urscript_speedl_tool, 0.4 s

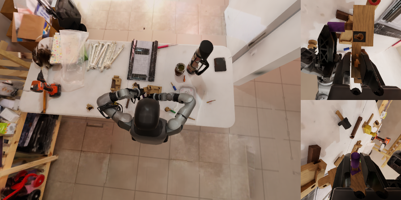R -51 956 223, -85 52 4, -51 -81 -30, 16. L -53 899 264, 49 80 34, -29 -21 93, 14. Camera 1044, -1 98 21, 100 1 0

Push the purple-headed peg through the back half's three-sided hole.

speedl(in_tool([-0.013, 0.000, 0.002, 0.00, 0.00, 0.00]), a=5) # right
rq_move(251) # right
speedl(in_tool([0.001, 0.004, -0.001, 0.00, 0.00, 0.00]), a=5) # left
rq_move(255) # left
